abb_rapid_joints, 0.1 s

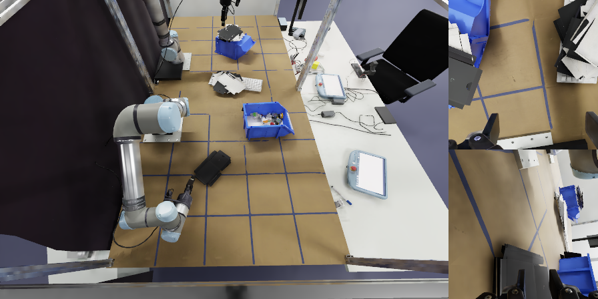R joints 5 -42 75 -52 -75 107, 238 -786 80, 18 93 -32, 26 27 93, 28. L joints -88 -84 -91 -100 92 12, 431 261 369, -9 3 -100, -17 -99 -2, 87. Camera 421 -1131 1018, 0 49 -87, 100 -1 -1
T_ROB_R: MoveAbsJ [5.2,-41.8,74.5,-51.8,-74.7,106.9], vmax, fine, tool0;
T_ROB_R: g_MoveTo 27.7;
T_ROB_L: MoveAbsJ [-88.5,-84.5,-91.1,-99.6,92.1,11.8], vmax, fine, tool0;
T_ROB_L: g_MoveTo 87.1;

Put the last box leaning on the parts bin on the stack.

T_ROB_R: MoveAbsJ [4.9,-42.7,73.4,-50.2,-75.0,106.7], vmax, fine, tool0;
T_ROB_R: g_MoveTo 28.2;
